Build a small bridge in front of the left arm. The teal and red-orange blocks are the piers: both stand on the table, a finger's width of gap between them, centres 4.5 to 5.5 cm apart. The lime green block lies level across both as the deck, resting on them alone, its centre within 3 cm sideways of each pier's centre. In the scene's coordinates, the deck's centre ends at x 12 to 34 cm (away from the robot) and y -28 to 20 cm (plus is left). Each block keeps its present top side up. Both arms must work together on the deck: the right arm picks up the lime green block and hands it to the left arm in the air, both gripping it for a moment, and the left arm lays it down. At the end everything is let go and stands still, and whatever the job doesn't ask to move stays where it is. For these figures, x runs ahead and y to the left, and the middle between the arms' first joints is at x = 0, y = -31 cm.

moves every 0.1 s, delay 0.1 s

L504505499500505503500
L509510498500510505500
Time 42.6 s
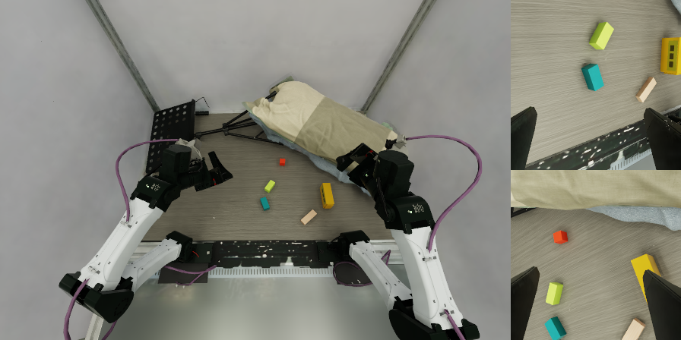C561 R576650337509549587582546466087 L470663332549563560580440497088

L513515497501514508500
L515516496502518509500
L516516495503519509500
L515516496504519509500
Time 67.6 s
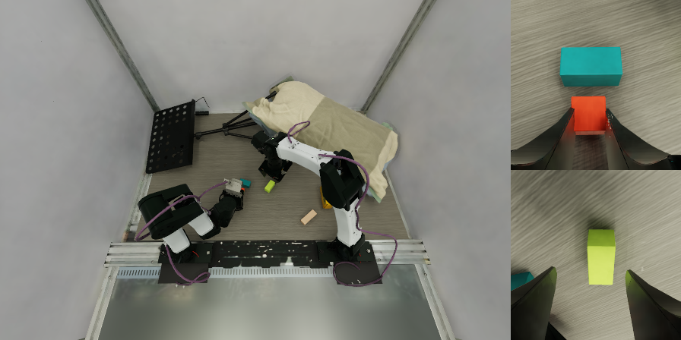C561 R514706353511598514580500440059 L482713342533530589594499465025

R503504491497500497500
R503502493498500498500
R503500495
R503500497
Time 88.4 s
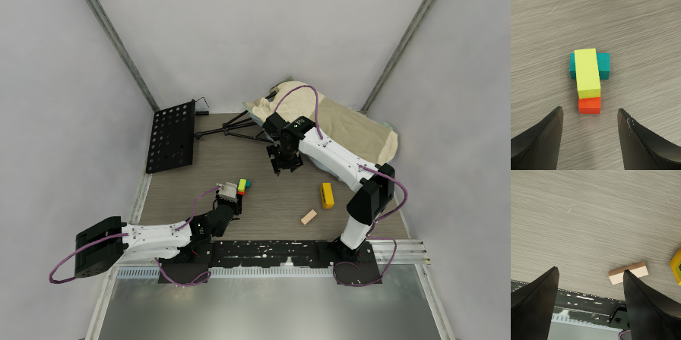C561 R524677345497597522597497526055 L479695331531526591595499468046

hold
hold
hold
hold
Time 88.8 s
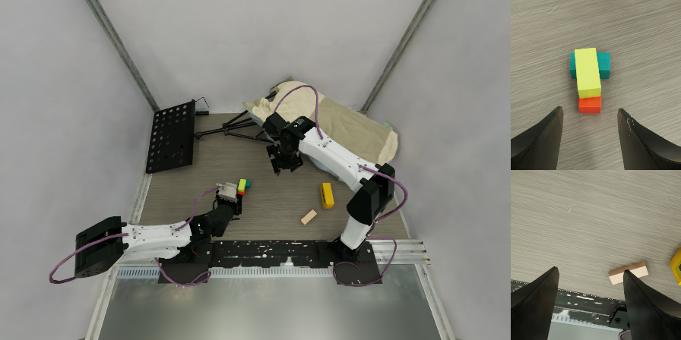C561 R524676345497597522597497526055 L479695331531527591595500468046

done
